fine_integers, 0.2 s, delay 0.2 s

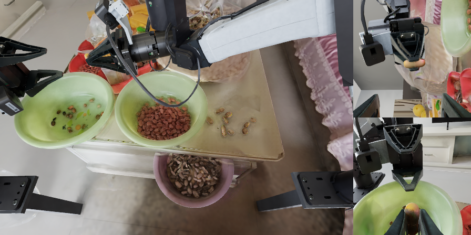R 248 155 180, -18 98 -11, 98 17 -7, 13. L 226 245 184, 24 -97 0, -1 0 -100, 57. Camera -68 -20 437, 53 -2 -85, -2 -100 1
24796,15500,18036,-11934,-13277,-9730,1339,22590,24465,18410,-2718,20993,-20986,5749

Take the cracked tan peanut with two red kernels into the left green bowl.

23956,17992,17957,-10798,-13174,-10072,1154,22598,24466,18411,-2697,20987,-20975,5686
